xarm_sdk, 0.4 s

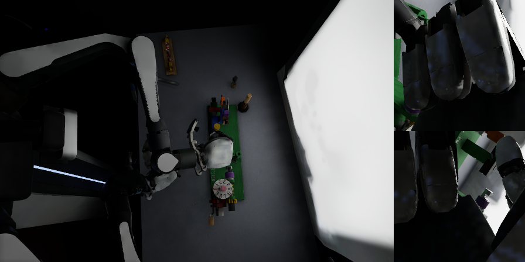R 251 54 77, 35 93 -13, -58 33 74, 89, tips 27 131 70, 31 14 79, 22 72 5, 35 72 -11, 50 70 -24. L 430 45 94, 0 -1 -100, 100 -8 0, 42, tips 35 -105 74, 37 -37 75, 19 -71 12, 34 -70 -2, 41 -78 -26. Camera 358 -130 866, 3 29 -96, 99 -11 0
right.set_servo_cartesian([251.3, 54.5, 76.7, 100.1, 40.8, 165.9])
right.set_gripper_position(798)
right.move_thumb(27.2, 131.3, 69.8)
right.move_index(31.4, 13.6, 78.8)
right.move_middle(21.9, 72.2, 4.6)
right.move_ring(35.0, 72.3, -10.7)
right.move_little(50.5, 69.7, -23.7)
left.set_servo_cartesian([430.4, 45.5, 93.7, -180.0, 0.5, 85.1])
left.set_gripper_position(384)
left.move_thumb(35.4, -105.2, 73.7)
left.move_index(36.9, -37.0, 75.2)
left.move_middle(19.4, -70.6, 11.9)
left.move_ring(34.3, -70.1, -2.3)
left.move_little(41.0, -78.0, -26.3)

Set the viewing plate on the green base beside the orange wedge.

right.set_servo_cartesian([251.0, 56.9, 78.2, 100.3, 40.5, 165.9])
right.set_gripper_position(844)
right.move_thumb(27.2, 130.6, 70.0)
right.move_index(31.6, 14.5, 78.9)
left.set_servo_cartesian([435.9, 45.0, 93.7, -179.6, 0.7, 84.8])
left.set_gripper_position(0)
left.move_thumb(35.4, -105.3, 73.7)
